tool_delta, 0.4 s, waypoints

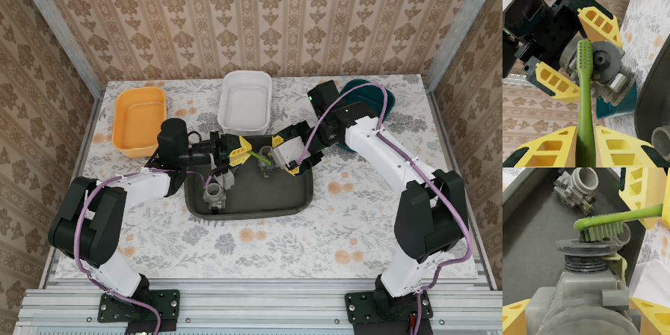R 45 771 480, -67 74 7, -47 -50 73, 59. L -46 753 489, 98 10 15, -6 97 -22, 12. Camera 956, -4 86 50, 100 5 0

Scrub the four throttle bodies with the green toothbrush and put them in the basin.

R500500501500500500459 L497537494487498476488
